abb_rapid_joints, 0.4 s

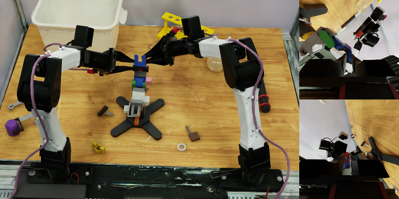R joints 23 122 85 0 -58 72, 390 38 169, 6 95 -31, -26 -29 -92, 14. L joints -11 90 57 -16 56 -97, 320 83 205, 21 -88 -42, 83 -7 56, 16. Camera -668 0 1199, 64 2 -77, 3 -100 0
T_ROB_R: MoveAbsJ [23.3,121.8,85.2,0.2,-58.4,71.8], vmax, fine, tool0;
T_ROB_R: g_MoveTo 14.0;
T_ROB_L: MoveAbsJ [-10.7,90.5,56.6,-16.1,56.1,-97.2], vmax, fine, tool0;
T_ROB_L: g_MoveTo 16.4;

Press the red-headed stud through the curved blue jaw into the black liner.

T_ROB_R: MoveAbsJ [24.4,120.4,81.1,8.4,-59.8,74.1], vmax, fine, tool0;
T_ROB_R: g_MoveTo 0.0;
T_ROB_L: MoveAbsJ [-10.7,90.5,56.6,-15.9,56.0,-97.2], vmax, fine, tool0;
T_ROB_L: g_MoveTo 0.0;
